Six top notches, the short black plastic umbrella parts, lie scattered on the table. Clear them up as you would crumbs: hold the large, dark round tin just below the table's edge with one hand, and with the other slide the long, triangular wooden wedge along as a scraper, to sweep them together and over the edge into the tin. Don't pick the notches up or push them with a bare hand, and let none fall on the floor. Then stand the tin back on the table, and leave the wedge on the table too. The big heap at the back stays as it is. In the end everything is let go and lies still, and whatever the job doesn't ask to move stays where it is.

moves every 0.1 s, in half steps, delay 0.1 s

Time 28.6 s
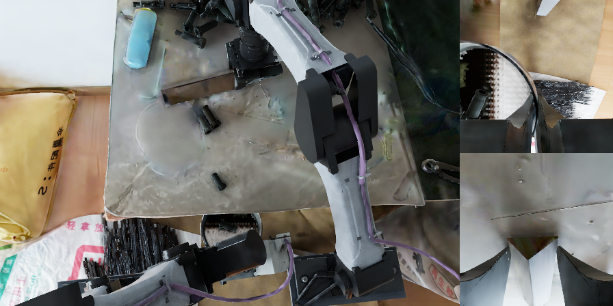C576 R506676339506600498524497403051 L508690238553584504518494402005

R489496495 L499494504
R489496495 L501492504
R489496495 L501492504
R487496496 L500494502
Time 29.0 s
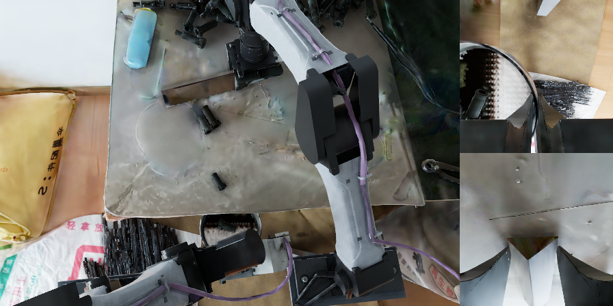C576 R506676338506600499524497403051 L508689239554584505518494402005

R490496497
R490496497
R492496499
R496496501
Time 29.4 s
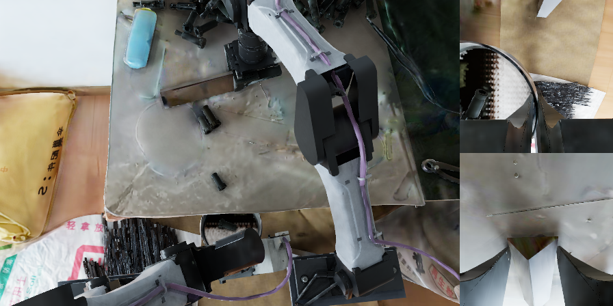C576 R505676338506600499525497403051 L508689239554584505518494402005

R498496502
R498496502
R499496504
R498496502
R499496504
R501496504
R501496504
R499496504
R499496504
R506496489
R514496472
R527496446
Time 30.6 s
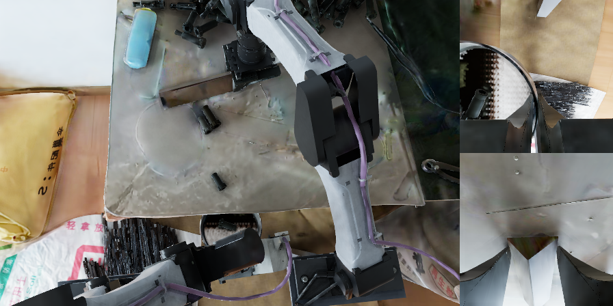C576 R505676336505600500525499403051 L508689239554584505518494402005

R535498432
R540498426
R541500423497502496490
R543500421
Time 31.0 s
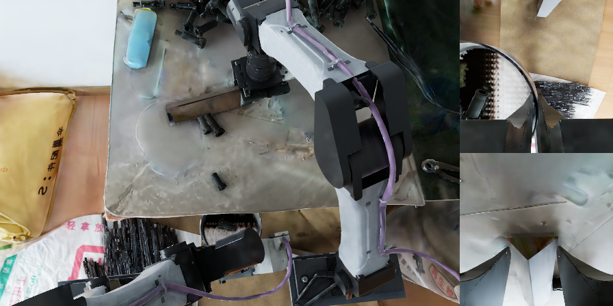C576 R510675325505600500526499403051 L508689239554584505518494402005

R545502421
R545504423
R545506423
R546506425
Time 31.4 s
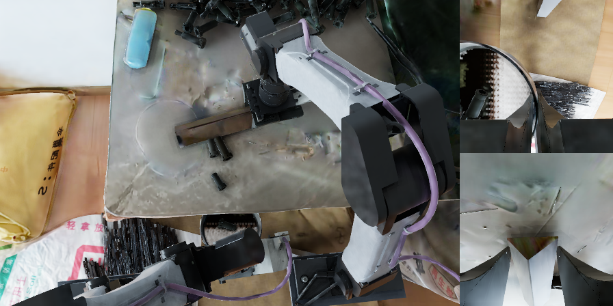C576 R516674312505600501526499403051 L508689239554584505518494402005

R543508431499502494490
R533508449
R530508457
R529510462
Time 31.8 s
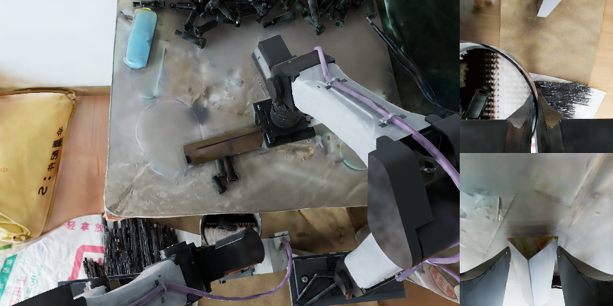C576 R520674302505600501526500403051 L508689239554584505518494402005

R527510464
R524510470
R519510477
R517510479
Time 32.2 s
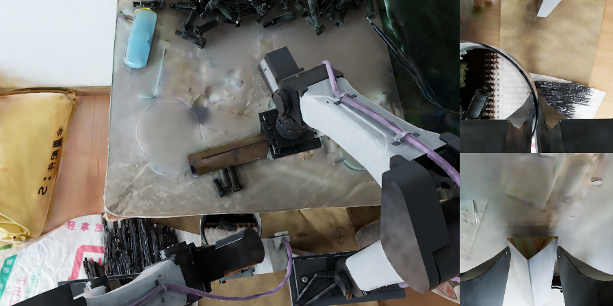C576 R523674297506600501526500403051 L508689239554584505518494402005

R517510479
R519510479
R519510479
R518510481
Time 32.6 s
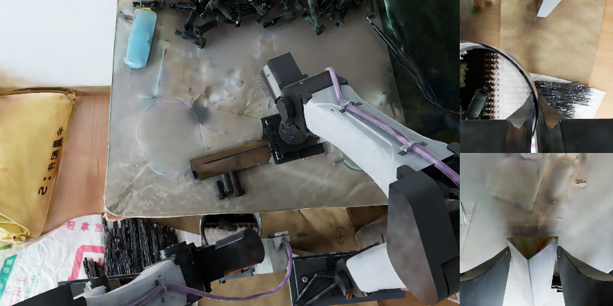C576 R524674295506600502526500403051 L508689239554584504518494402005

R514510486
R513510492
R511510494
R511510494
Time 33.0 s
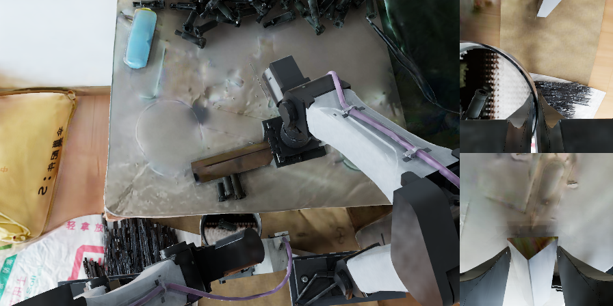C576 R524674294506600502526500403051 L508689239554584504518494402005

R513512494
R511510494
R510508497
R506504499
R502504500
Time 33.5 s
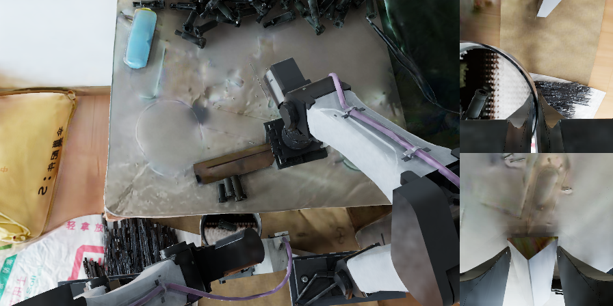C576 R526675293507600501525499403051 L508689239554584504518494402005

hold
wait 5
R504502483
R506502469500500498490
R508500458
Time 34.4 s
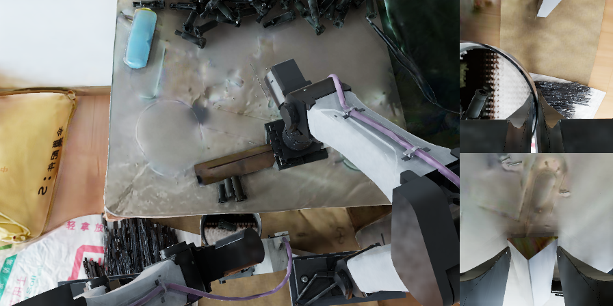C576 R527676291508600499525497403051 L508689239554584504518494402005

R506492459
R504492457 L504500499
R502492457 L506500499
R502492457 L514500500
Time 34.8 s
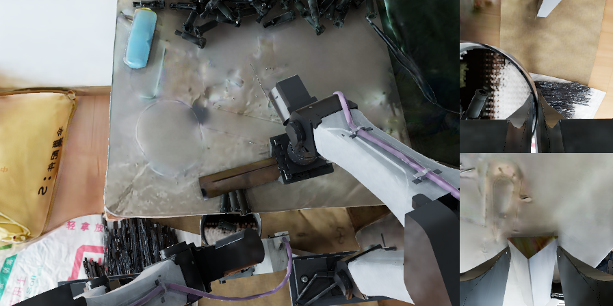C576 R529676284508600499525497403051 L508689239554584504518494402005

R500492460 L522500501
R501492462 L522500501
R499492468 L523498503
R498492474 L521496503
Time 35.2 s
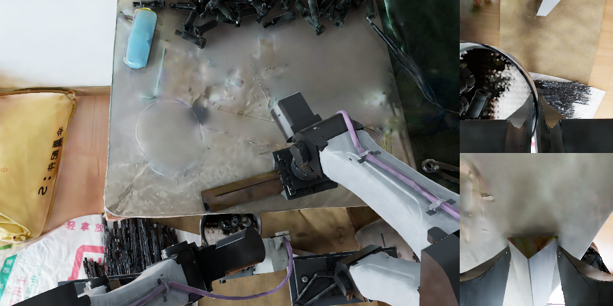C576 R530676277508600500525497403051 L508689239554584504518493402005

R497492482 L521496503
R498492484 L521496503
R498492484 L521496503
R497494482 L514496502
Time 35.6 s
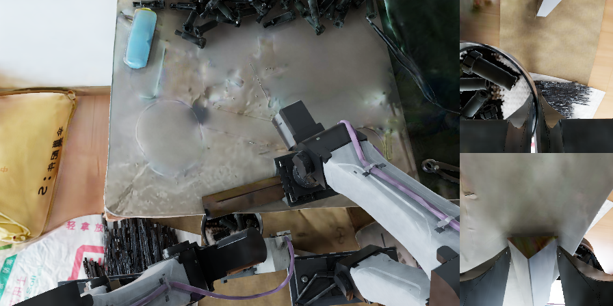C576 R530676275508600500525498403051 L510689239554584504518494402005

R497494480 L508498501
R497494480 L504500501
R496492486
R497492490
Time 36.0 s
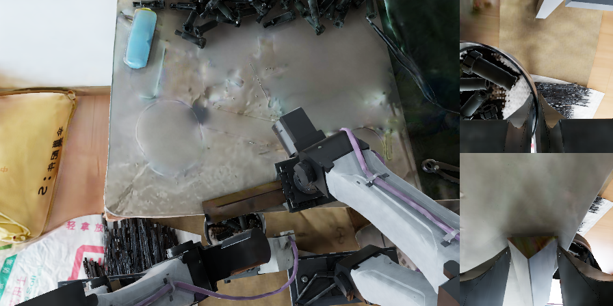C576 R530676272508600501525499403051 L511689239554584504518493402005

R497494494
R497494494
R497494492
R497494494
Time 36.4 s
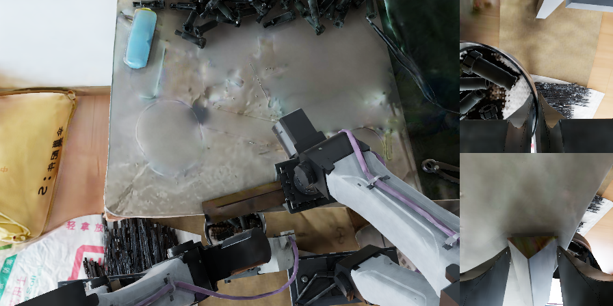C576 R530676272508600501525499403051 L511689239554584504518493402005

R497496496
hold
hold
hold
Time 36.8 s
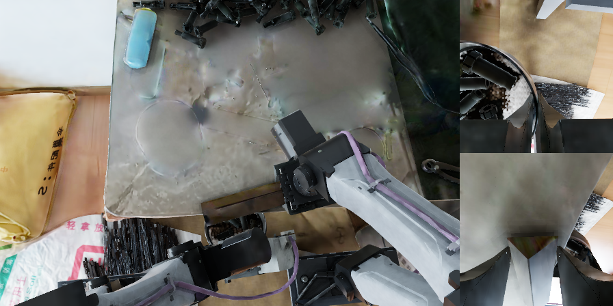C576 R530675272508600501525500403051 L511689239554584504518493402005

hold
hold
R507500507 L501502476
R514500516 L501504451
R522498523500502500490 L496506430
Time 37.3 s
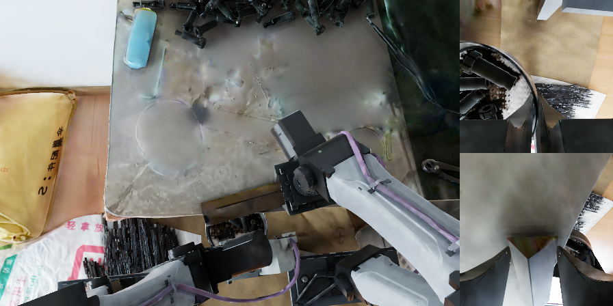C576 R530675272508600501525500403051 L512689237555583505517494402005

R524498529 L485510421499494504496
R521498531 L472482443505492505496
R519498534 L469448470508488503496
R513496534502498500490 L477434493512488498496
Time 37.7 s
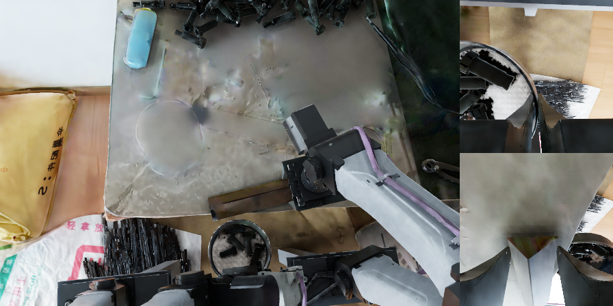C576 R535676273509600499522497402051 L510686224552585503514496401005

R512492539 L490424503515490494496
R512492541 L497416507516492496496
R512492543504500501490 L499408508517494493496
R512492543 L496404517517494491496
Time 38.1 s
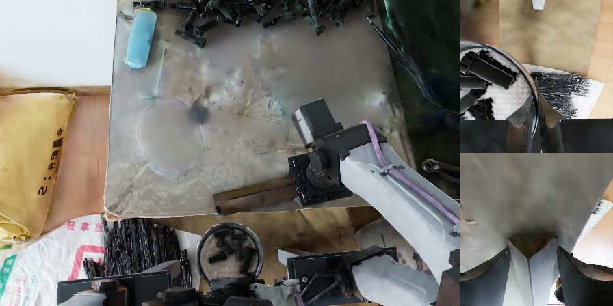C576 R537676276509600498521497402051 L507675223550586510516503401005

R512492545 L485408524517494493496
R512492545 L482414527517496493496
R512492545504498501490 L472442542513496494496
R512492545 L460468558511496494496
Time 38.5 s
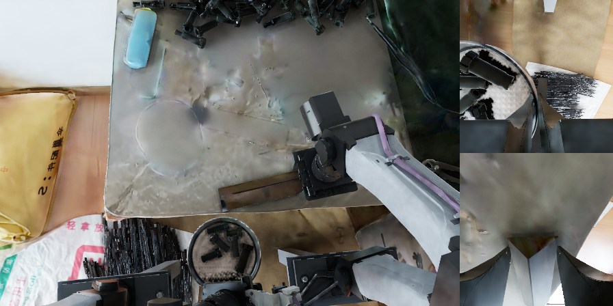C576 R540676278509600498520496402051 L504662226552584517518508402005

R515492546506500501490 L444488571508496499496
R510492539506500501490 L450502548507502503496
R510492541506500501490 L443522541503506508496
R512494543507500503490 L438530545501508508496
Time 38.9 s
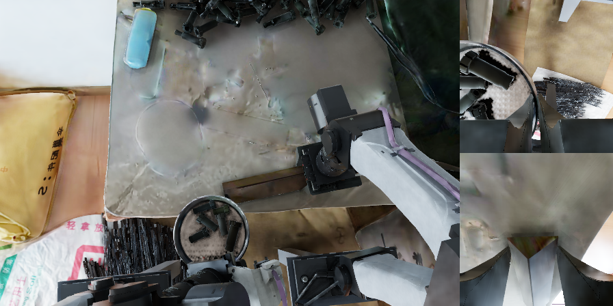C576 R542676281509600498519496402051 L499658237554581523525510404005

R514494544507500503490 L427532555501506508496
R510494539506498501490 L446526534499512508496
R510492541504498501490 L450526529499514506496
R512492543 L446528534497514505496
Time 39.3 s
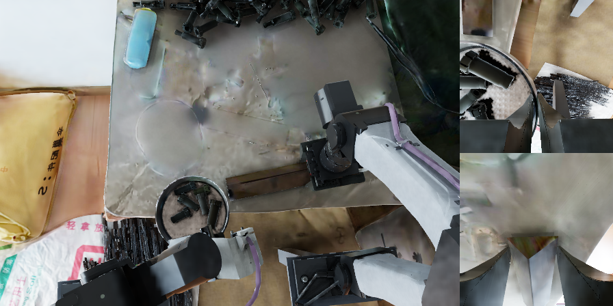C576 R543676283509600498519496402051 L491659247552581526529512405005

R516492544 L436530544497510505496
R512494539 L453526525499516504496
R511494537 L459526522498518502496
R514494538506500501490 L453530527494516503496
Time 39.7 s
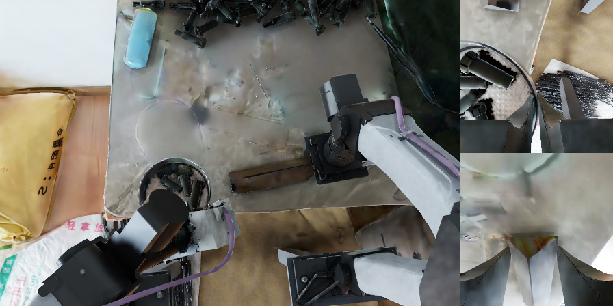C576 R545675285509600497518496402051 L483660256551581529533513406005

R514494540506500501490 L443532539494512503496
R512494539506500501490 L461526524496516501496
R512494541506500501490 L469518525500518498496
R514494540506500501490 L474510530501516494496
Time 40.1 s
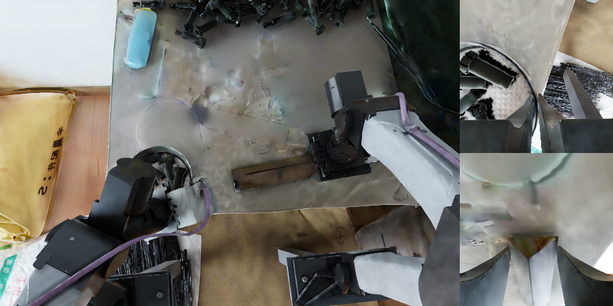C576 R547675287509600497517496402051 L473665264548584526533510406005

R514494542506500501490 L473508536501512496496
R514496540506498501490 L481498537505512493496
R511496537506498501490 L494492527509512493496
R509496533 L499500518507512493496
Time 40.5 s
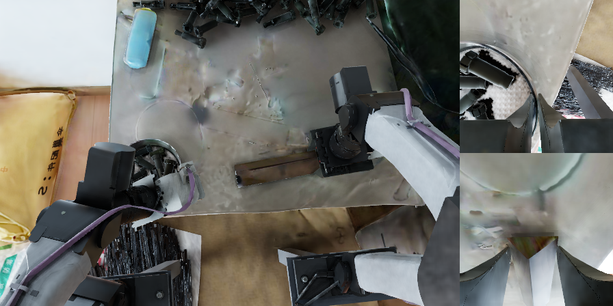C576 R548676289508600497517496401051 L467667269547585524533509406005

R509496533 L502506514505510493496
R509498535 L500512512503508493496
R507498535 L499512508501506494496
R507498533 L502514500501506494496
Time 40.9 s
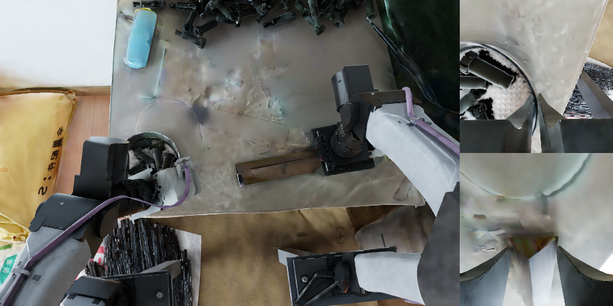C576 R549676290508600498517496402051 L466669272548584526532511406005

R509498533 L503516493499506494496
R509498533 L505520489499506494496
R511498533 L504528483495506495496
R509498531 L505524479495504495496
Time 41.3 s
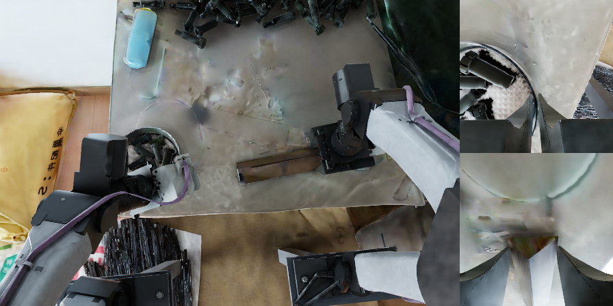C576 R549676291508600498517497402051 L466670274549583528531513406005

R508498529 L504520475493504495496
R506498527 L505514477495504495496
R506498527 L505514479495504495496
R506498527 L505514479495504495496
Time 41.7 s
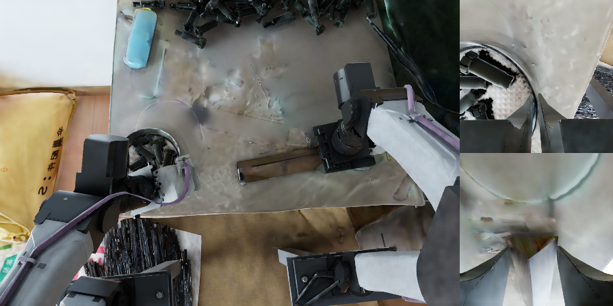C576 R550676292508600498517497402051 L466671274549583527531513406005

R505498520 L505512479495504495496
R504498512 L504508483495504495496
R501498508 L502506488497502496496
R501498506 L503506490
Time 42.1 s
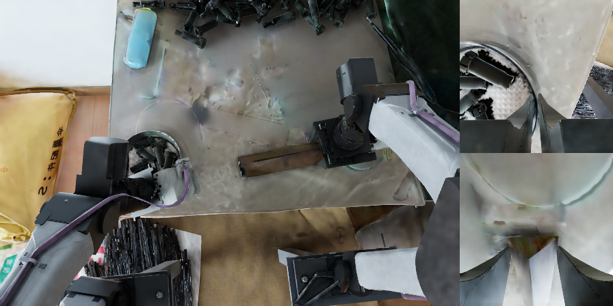C576 R550676294508600500517498402051 L467672273550582526529512405005

L503504490
L501504492
L501504494
L501504494
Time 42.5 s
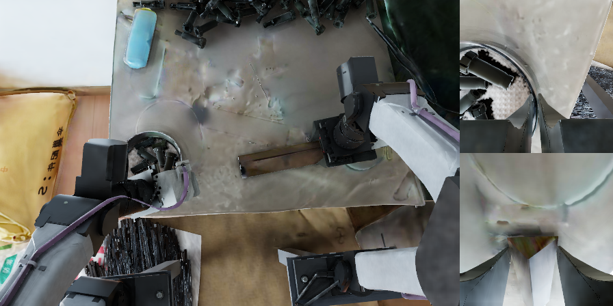C576 R550676294508600500518499402051 L467672272551582526529512405005

L501504494
L501504494
L499502496
L499502496
L499502496
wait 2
R500500500500500500537 L500502498498500498529
R500500500500500500537 L500502498498500498529
R500500498500502500530 L499498506502500500520
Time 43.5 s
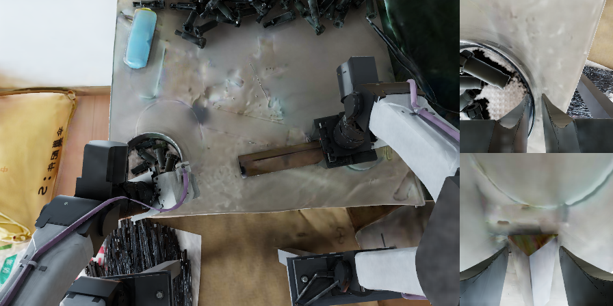C576 R550676295508600500518499402085 L467673270552582523529508405032

R500502498 L498494512
L498494512
L496494513
L498494512
R498486502 L496482517
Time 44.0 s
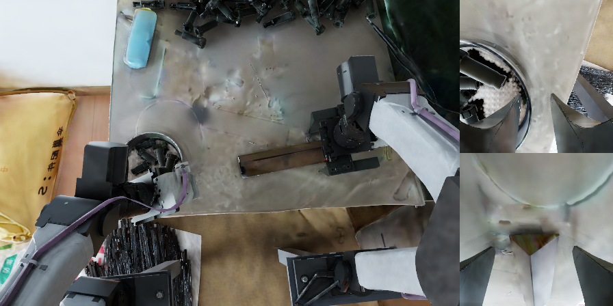C576 R550676295508600500518499402087 L467673270552582523530508405033

R499470506 L495468521
R500450514 L496456525
R501438518 L496450531507502503500
R509418517 L494444527506502501500
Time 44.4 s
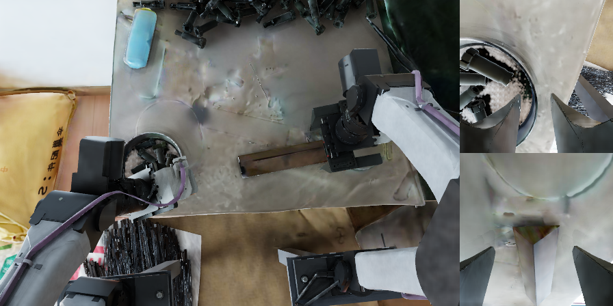C576 R550670296508600498517497402087 L467668272552582523530507405033

R516400516 L492438527506502501500
R518400516508498501500 L487422522506504501500
R516410514508496501500 L486408516508504501500
R509444505506496501500 L490422516512506500500
